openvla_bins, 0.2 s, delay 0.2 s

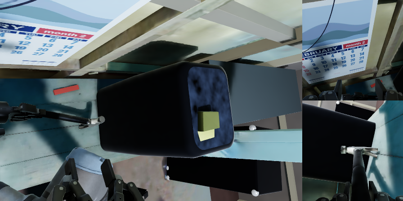R -415 50 893, 70 8 71, -69 35 63, 32. L -91 98 350, -38 -64 66, 76 19 62, 54. Camera 1044, 64 -12 -76

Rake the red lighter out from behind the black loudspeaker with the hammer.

125 124 131 111 124 106 1 128 128 128 128 128 128 157
